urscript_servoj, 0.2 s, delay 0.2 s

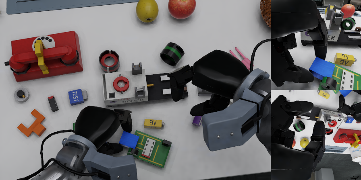R joints -14 -40 8 -33 -21 9 45, 233 -80 188, -17 36 -92, 69 71 15, 27, tips 4 66 127, 3 100 122, -41 42 60. L joints -10 48 -54 -16 25 21 15, 207 45 34, -10 -38 -92, -82 55 -14, 30, tips 5 -66 119, 1 -110 126, -40 -49 61. Camera 54 30 776, 34 -3 -94, -8 -100 0
servoj([-0.2420, -0.6902, 0.1459, -0.5705, -0.3642, 0.1571, 0.7878]) # right
rq_move(182) # right
set_thumb([0.004, 0.066, 0.127]) # right
set_index([0.003, 0.100, 0.122]) # right
set_middle([-0.041, 0.042, 0.060]) # right
servoj([-0.1713, 0.8292, -0.9422, -0.2764, 0.4393, 0.3614, 0.2541]) # left
rq_move(175) # left
set_thumb([0.005, -0.066, 0.119]) # left
set_index([0.001, -0.110, 0.126]) # left
set_middle([-0.040, -0.049, 0.061]) # left

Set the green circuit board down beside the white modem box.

servoj([-0.1683, -0.7484, 0.0333, -0.5571, -0.2547, 0.0949, 0.8297]) # right
rq_move(165) # right
set_thumb([0.004, 0.067, 0.127]) # right
servoj([-0.1432, 0.7811, -0.9712, -0.1678, 0.4459, 0.2860, 0.3237]) # left
rq_move(218) # left
